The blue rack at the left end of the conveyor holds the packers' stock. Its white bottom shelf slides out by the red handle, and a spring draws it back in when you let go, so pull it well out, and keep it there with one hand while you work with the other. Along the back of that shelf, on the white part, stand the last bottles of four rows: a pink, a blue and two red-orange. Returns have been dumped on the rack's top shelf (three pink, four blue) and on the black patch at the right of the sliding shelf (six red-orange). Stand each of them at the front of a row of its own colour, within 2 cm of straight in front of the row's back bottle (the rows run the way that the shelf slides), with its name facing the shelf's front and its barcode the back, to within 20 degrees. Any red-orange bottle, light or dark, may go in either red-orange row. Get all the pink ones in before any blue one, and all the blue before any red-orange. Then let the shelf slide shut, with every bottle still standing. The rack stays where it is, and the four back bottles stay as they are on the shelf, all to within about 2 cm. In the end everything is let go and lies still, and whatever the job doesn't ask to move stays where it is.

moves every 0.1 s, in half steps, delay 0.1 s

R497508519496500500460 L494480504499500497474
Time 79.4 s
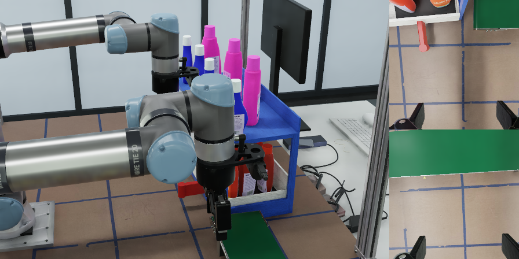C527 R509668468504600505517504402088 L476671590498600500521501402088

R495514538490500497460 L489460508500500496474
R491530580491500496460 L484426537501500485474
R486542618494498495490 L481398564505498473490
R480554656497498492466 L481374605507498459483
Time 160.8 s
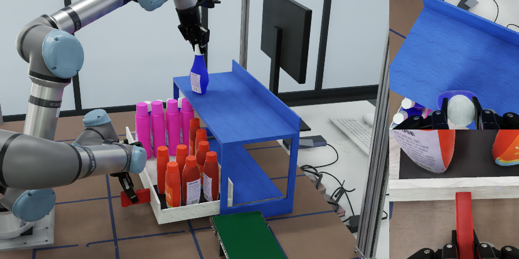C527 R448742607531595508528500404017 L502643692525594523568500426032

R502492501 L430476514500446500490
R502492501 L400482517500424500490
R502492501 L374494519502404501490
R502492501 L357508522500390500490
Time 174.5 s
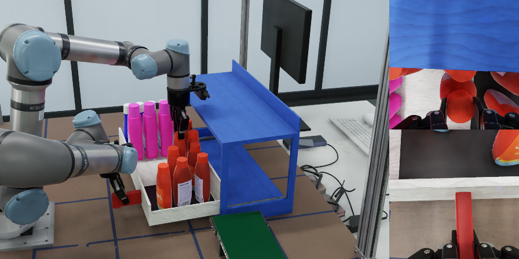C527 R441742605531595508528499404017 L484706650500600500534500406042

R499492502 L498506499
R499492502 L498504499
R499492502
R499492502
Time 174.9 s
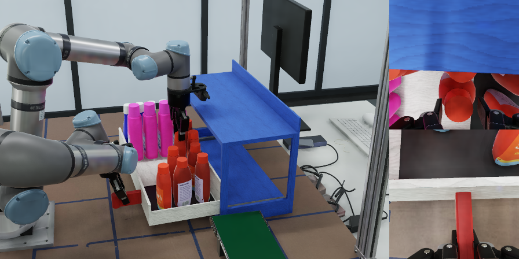C527 R441742605531595508528499404017 L484707650500600500534500406047

R499492502
R499492502
R499492502
R499492502 L502472496
R499492502 L503446495
R499492502 L510430476502500496500
R499492502 L517420457
R499492502 L534430414503498490507
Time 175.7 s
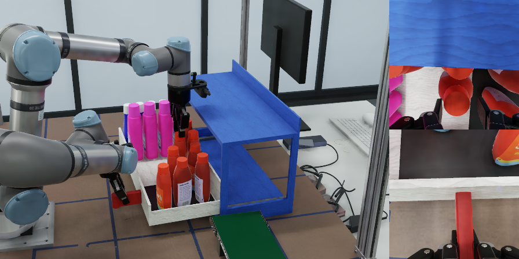C527 R441742605531595508528499404017 L484702649500600500534500406047

R499492502 L550444378504496488507
R499492502 L567452339505494485507
R499492502 L581458312506494483507
R499492502 L580460310506492483500
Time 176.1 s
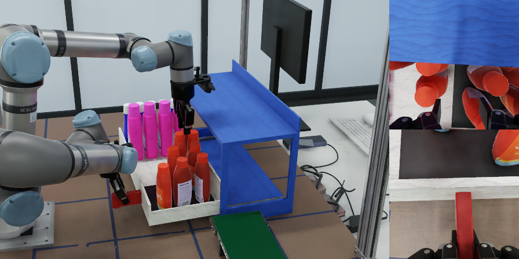C527 R441742605531595508528499404017 L490695637504600502535500406052

R499492502 L575462319506492483500
R499492502 L560480358504494487500
R499492502 L547496394504496488500
R499492502 L531502433502498492500
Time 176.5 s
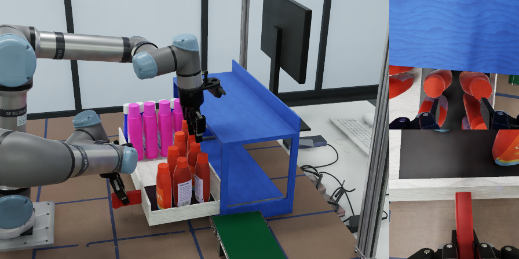C527 R441742605531595508528499404017 L499691616510599504538500407054

R499492502 L519506462
R499492502 L510508480
R499492502 L504506491
R499492502 L502504496
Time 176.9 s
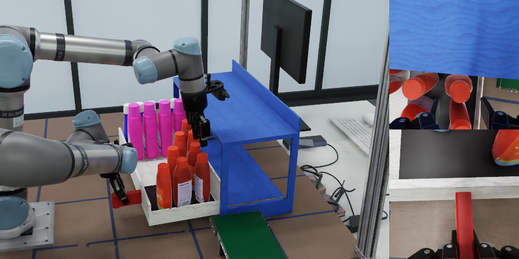C527 R441742605531595508528499404017 L502691609513599505538500408054

R499492502 L499504497
R499492502
R499492502
R499492502
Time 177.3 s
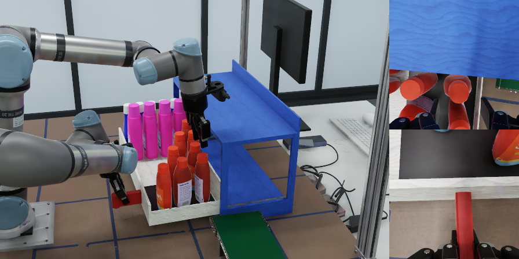C527 R441742605531595508528499404017 L502692609513599505538500408054

R499492502
R499492502
R499492502
R499492502
R499492502 L504518502
R499492502 L506538501
R499492502 L508560502
R499492502 L510580503
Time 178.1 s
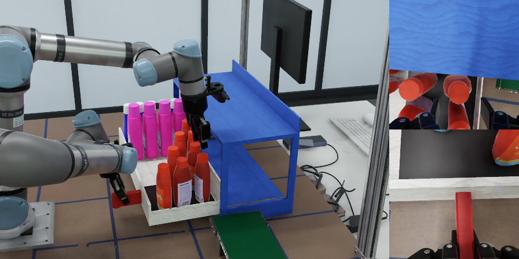C527 R441742605531595508528499404017 L502693609513599505538500408054

R499492502 L510580503
R499492502 L508574502
R499492502 L506552501500500500460
R499492502 L503530499500500500460
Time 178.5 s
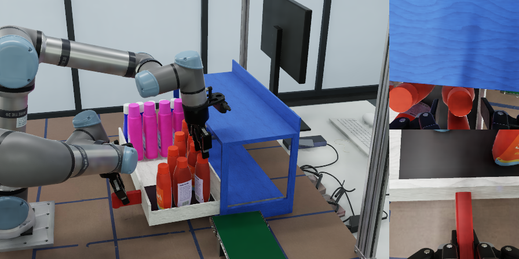C527 R441742605531595508528499404017 L503702609513599505538500408054

R499492502 L502516501500500500460
R499492502 L500508500
R499492502 L500504500500500500460
R499492502 L500504500500500500468
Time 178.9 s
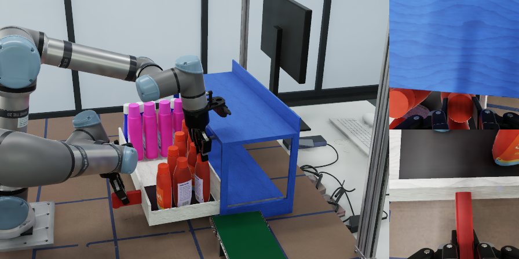C527 R441742605531595508528499404017 L504704609513599505538500408032

R499492502 L500504500499500502468
R499492502 L498504499501500503469
R499492502 L498504499
R499492502 L498504499
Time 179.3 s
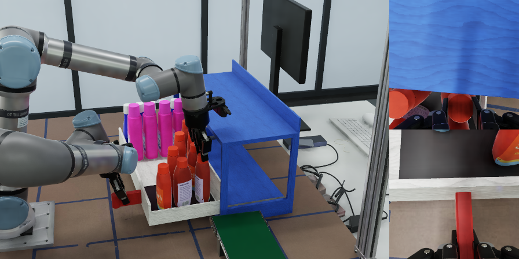C527 R441742605531595508528499404017 L504704609513599505538500408032

R499492502 L500504500
R499492502 L500504500
R499492502 L500504500
R499492502 L500504500
R499492502 L499480502500496500490
R499492502 L499458502500492500490
R499492502 L496414504500470500490
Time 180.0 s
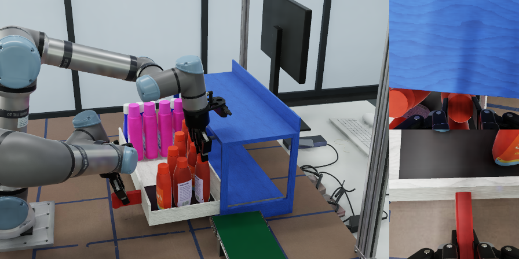C527 R441742605531595508528499404017 L503704609513599505539500408032

R499492502 L494374508500452500490
R499492502 L485348512500428500490
R499492502 L477332515500412500490
R499492502 L462330523500396500490
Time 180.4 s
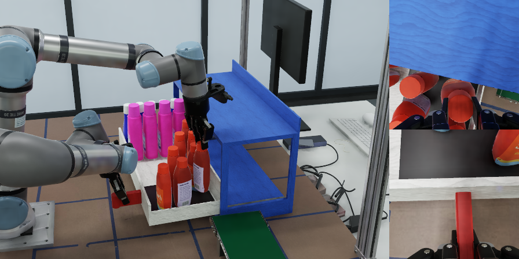C527 R441742605531595508528499404017 L503692610511599507554500416032

R499492502 L447332529500384500490
R499492502 L433348540500374500490
R499492502 L421364550501368498490
R499492502 L412390563503362499490
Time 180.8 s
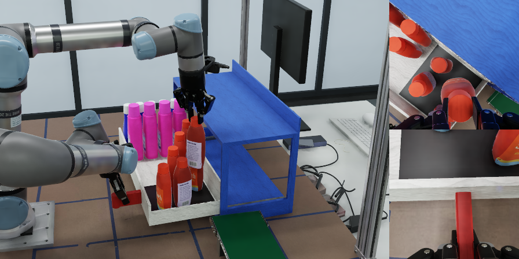C527 R441742605531595508528499404017 L497672613507599511586500449032

R499492502 L406410576503358499490
R499492502 L402440588502350501490
R499492502 L401464596502344501490
R499492502 L409496597500344500490
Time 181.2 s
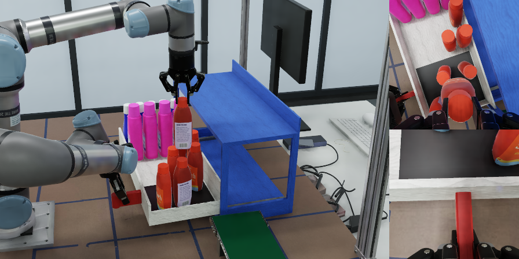C527 R441742605531595508528499404017 L486661622499599514600500506032

R499492502 L416520596500346500490
R499492502 L427552591500346500490
R499492502 L434578588500344500490
R499492502 L447610579500342500490
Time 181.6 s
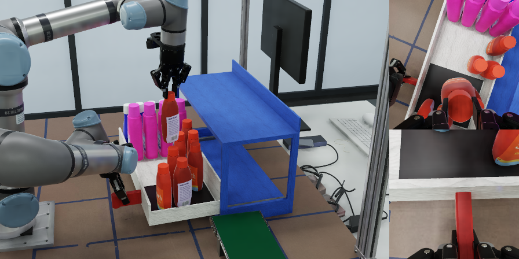C527 R441742605531595508528499404017 L476663633491599510576500565032

R499492502 L454634573502340501490
R499492502 L469650563501352503490
R499492502 L476658553499366502490
R499492502 L483646538499396502490
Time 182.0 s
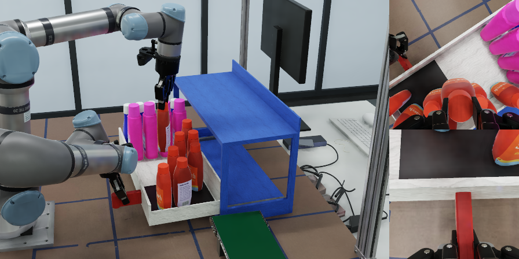C527 R441742605531595508528499404017 L471677642487599503521500598032

R499492502 L488630528500424500490
R499492502 L494592517500452500490
R499492502 L497560510500472500490
R499492502 L499534506500486500490
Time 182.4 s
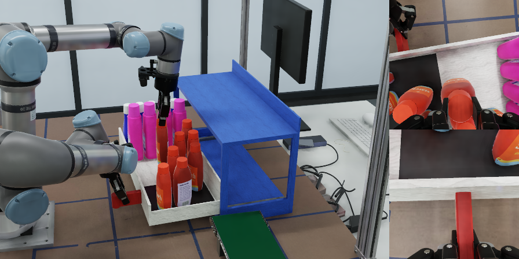C527 R441742605531595508528499404017 L469692646486599498485500599032

R499492502 L498518504500494500490
R499492502 L499510502
R499492502 L499506502
R499492502
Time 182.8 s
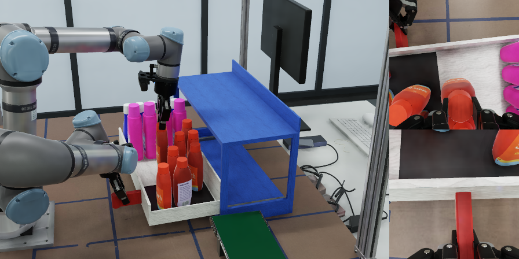C527 R441742605531595508528499404017 L469695646487599497481500598032

R499492502
R499492502
R499492502
R499492502
R499492502 L511510501
R499492502 L521524504
R499492502 L522538505
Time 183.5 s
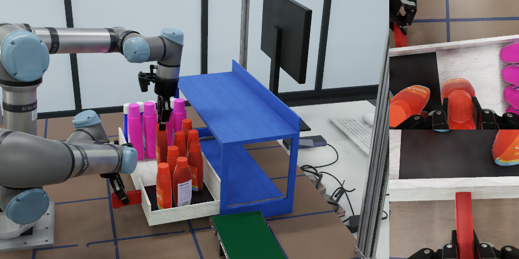C527 R441742605531595508528499404017 L469696646486599497481500598031

R499492502 L522548505
R499492502 L516546504
R499492502 L509542500
R499492502 L504532500500500500515
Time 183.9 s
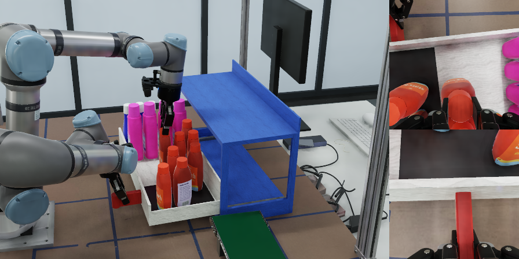C527 R441742605531595508528499404017 L471701647487599497481500598031

R499492502 L503522499500500500515
R499492502 L503514499500500500515
R499492502 L501508498500500500515
R499492502 L501504498500500500514
